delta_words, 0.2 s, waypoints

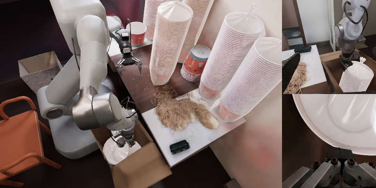R -39 1030 297, 8 99 -14, -55 16 82, 0. L -37 699 595, 21 16 -97, -98 0 -21, 100. Camera 919, 2 83 56, 100 -2 0

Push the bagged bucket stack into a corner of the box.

R left 7 near 2 tipaway 0 L right 0 tipaway 0
